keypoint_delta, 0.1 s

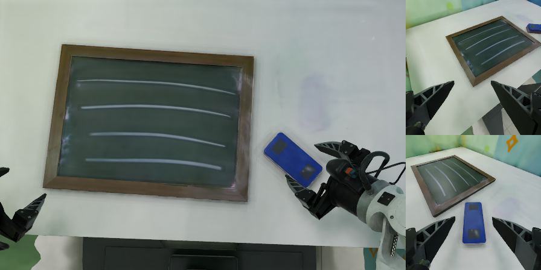R 196 895 117, -53 70 48, 68 1 74, 78. L -320 848 73, 33 82 47, 82 0 -57, 79. Camera 960, 0 98 19, 100 0 0

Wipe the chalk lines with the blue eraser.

R508472492498500497503500503 L500500500504500497496500502
